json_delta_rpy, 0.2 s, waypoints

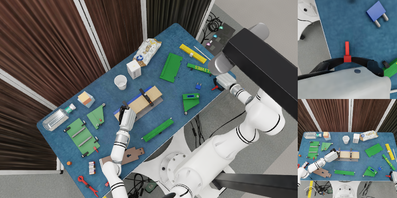R 248 -438 20, 3 18 -98, 98 -20 0, 14, tips -10 81 127, -8 119 133, -15 88 81, -33 87 76, -52 92 73. L 464 131 130, 78 8 -62, 22 -97 15, 7, tips -7 82 134, -5 114 140, 6 89 89, 23 90 84, 42 97 82. Camera 139 207 1201, 26 -21 -94, -64 -77 0

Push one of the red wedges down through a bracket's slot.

{"right": {"position": {"x": 2.5, "y": 0.2, "z": 22.1}, "rotation": {"roll": -0.1, "pitch": -0.4, "yaw": 0.2}, "grip": 0.00, "thumb": {"thumb_x": 0.0, "thumb_y": -0.1, "thumb_z": 0.0}, "index": {"index_x": -0.1, "index_y": 0.7, "index_z": 0.3}}, "left": {"position": {"x": -18.9, "y": 23.2, "z": -4.7}, "rotation": {"roll": -4.5, "pitch": 3.5, "yaw": 5.8}, "grip": 0.18, "thumb": {"thumb_x": 0.0, "thumb_y": -0.5, "thumb_z": 0.2}, "index": {"index_x": 0.0, "index_y": 1.3, "index_z": 0.7}}}
